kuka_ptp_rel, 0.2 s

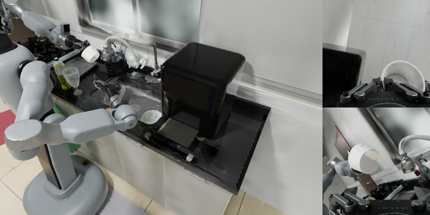R joints 30 -42 -77 106 88 -23 -87, 219 -370 425, 48 87 9, 75 -36 -56, 101. L joints 131 59 -95 -121 -117 -18 11, 296 -246 503, -2 -100 0, -98 2 20, 7. Camera -348 -1084 989, 62 41 -67, 54 -84 -1

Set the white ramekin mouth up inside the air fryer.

R: PTP_REL {A1 -3.84, A2 0.15, A3 4.99, A4 -0.09, A5 -2.57, A6 4.60, A7 0.48}
R: GRIP(101.6)
L: PTP_REL {A1 -0.26, A2 2.21, A3 0.78, A4 0.76, A5 0.46, A6 0.97, A7 -1.64}
L: GRIP(0.0)
